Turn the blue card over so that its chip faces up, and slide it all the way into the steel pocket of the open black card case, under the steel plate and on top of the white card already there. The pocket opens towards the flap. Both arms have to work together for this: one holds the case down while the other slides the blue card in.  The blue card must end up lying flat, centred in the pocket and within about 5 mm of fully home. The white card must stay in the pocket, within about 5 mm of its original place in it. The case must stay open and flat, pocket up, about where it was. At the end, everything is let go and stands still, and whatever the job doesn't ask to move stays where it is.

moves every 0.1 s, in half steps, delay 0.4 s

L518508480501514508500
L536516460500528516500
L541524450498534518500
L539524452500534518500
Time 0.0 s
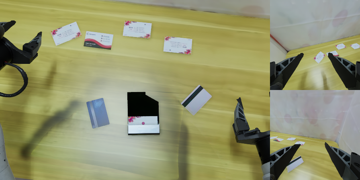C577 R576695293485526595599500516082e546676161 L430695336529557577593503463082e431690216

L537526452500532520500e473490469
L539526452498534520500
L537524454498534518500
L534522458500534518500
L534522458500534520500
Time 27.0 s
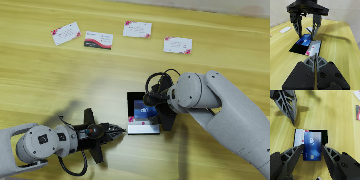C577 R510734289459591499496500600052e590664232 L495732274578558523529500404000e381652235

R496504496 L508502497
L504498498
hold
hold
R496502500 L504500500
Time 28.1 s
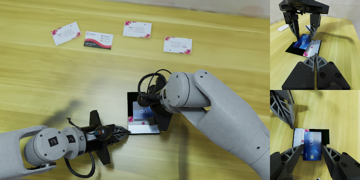C577 R508736288465594498495501600052e587665234 L499734273575562524530500405000e383656236

R494512497 L504508504
R496514498 L502508504
R498508498 L502508504
R498504496 L500508502
L500508502
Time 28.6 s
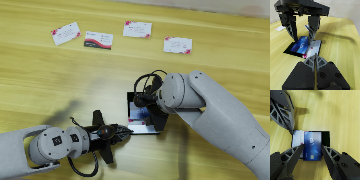C577 R506738289465594498496500600052e586666235 L500736274575562524530500405000e384658236

L500508500
L500508500
L500508500
L500510498
L500510496
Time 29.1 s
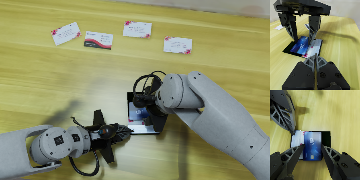C577 R506739288465594498496501600052e586667235 L501738274575562524530500405000e385659236

L498512496
L500500500500500500500
L500500500
hold
hold
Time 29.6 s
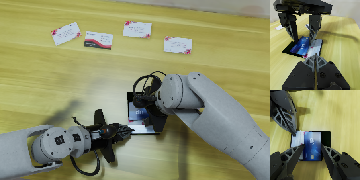C577 R506739288465594498496501600052e586667235 L501738275576561524531500405000e386659236

hold
L498504500
hold
hold
hold
hold
R500500500500500500514
R500500500500500500510
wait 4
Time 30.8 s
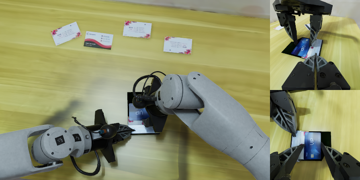C577 R506739288465594498495501600060e585667235 L501738275576561524530500405000e386659236

R502498502492500499500
R502496504486500497500
R505494512484500498500
R505494512482500498500
R505498512490500497500
R503502508
R502506502e507486507
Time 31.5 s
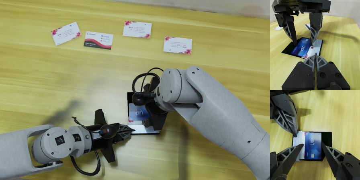C577 R506738288466593491495508600063e584666238 L501738275576561524530500405000e386659236

R502506502e509486509
R510506503
R508506503
R500500500500500500500
hold
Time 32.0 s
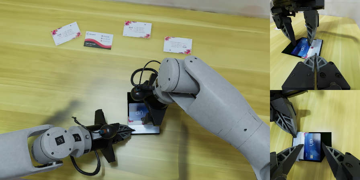C577 R505739289466593485494514599063e582665242 L501738275576561524530500405000e386659236

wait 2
R506502495
R509502491
R509502491
R507502489
R505502485
R505502487
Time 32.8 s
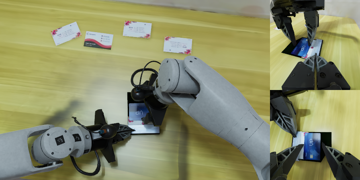C577 R506739288466593485494514599062e583664242 L501738275576561524530500405000e386659236

R505502485e510490499
R504502483e512490497
R505502485
R505502487
R505502485
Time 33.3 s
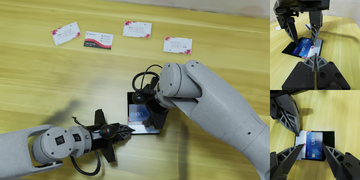C577 R506739286466593485494513599062e584664241 L501738275576561524530500405000e386659236

R503502486
R503502486
R504502483
R505502485
R503502486
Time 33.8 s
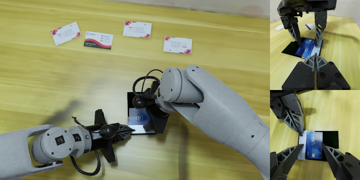C577 R507739283466593485494513599062e586663240 L501738275576561524530500405000e386659236

R502502484
R505502485
R505502485
R505502485
R503502486
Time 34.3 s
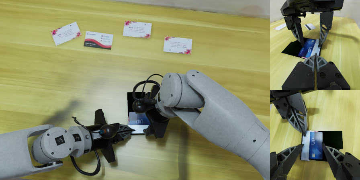C577 R507739280466593485494513599062e587663238 L501738275576561524530500405000e386659236

R503502488
R503502488
R503500494
R504500498
hold
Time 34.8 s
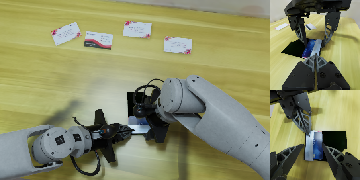C577 R507739277466593485494514599062e588663236 L501739275576561524530500405000e386659237

hold
R502498502
R501494506
R501486512
R500480516
R501462514501502508509 L498486500
R503448508499502514509 L498472500
R515446507502502516516 L494450501502500498514
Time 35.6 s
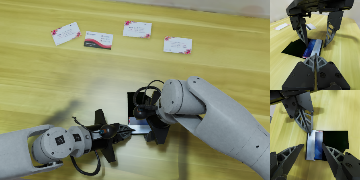C577 R507738276467593484494515599062e590662235 L501738275576561524530500405000e385659236

R521448504502502518511 L488438501502500498510
R532454503500504516506 L476438496502500500540
R539460504500504516500 L469440495502500500540
R533474505499502512500 L474458497502500500540
R523486504 L482472500502500500540
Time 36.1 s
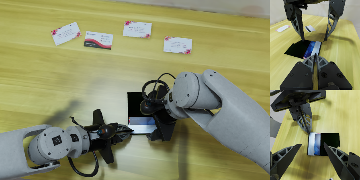C577 R509727278457589484493514599078e593659233 L500733274575561524530499405006e383656236

R514492503500502504500 L490478497502500498527
R512492503 L492480499502500498511
R512494503500502502500 L494484499
R510494503500500504500 L496486496
R510494501 L496486496
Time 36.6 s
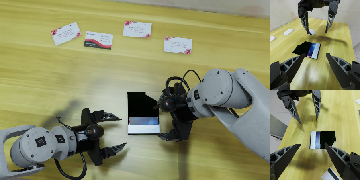C577 R516720278447584484493514599081e599654227 L494722272575561524531500405080e377646233

R512496503500502502500 L494486497
R508496503 L498488498
R504498504e506488501 L500492498
Re504490504 L502492498
R502500504 L504494500
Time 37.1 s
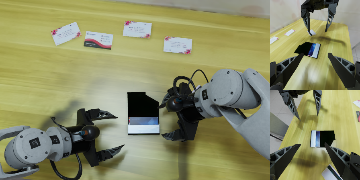C577 R518719278445582485494514599081e601653225 L492720272575561525531500405081e376643233

L504494500
R502498504 L504494500
L504496500
hold
hold
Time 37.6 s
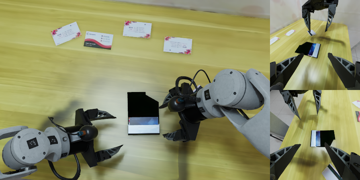C577 R519718278445582485494514599081e601651225 L491719272575561525531501405081e375642232

hold
hold
hold
hold
hold
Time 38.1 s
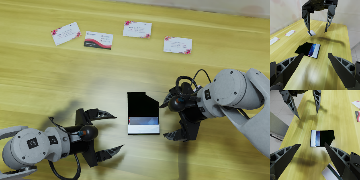C577 R519718278445582485494514599081e601651225 L492719272575561525531500405081e375642232

hold
hold
hold
hold
hold
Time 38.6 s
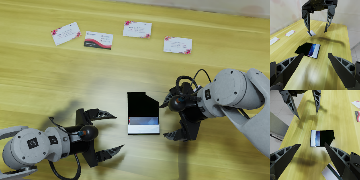C577 R519718278445582485494514599081e602651225 L492719272575561525531500405081e376642232

hold
hold
hold
hold
hold
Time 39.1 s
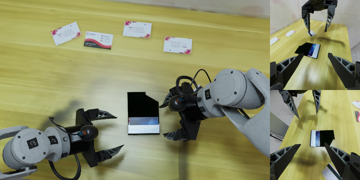C577 R519718278445582485494514599081e602651225 L492719272575561525531500405081e376642232

done
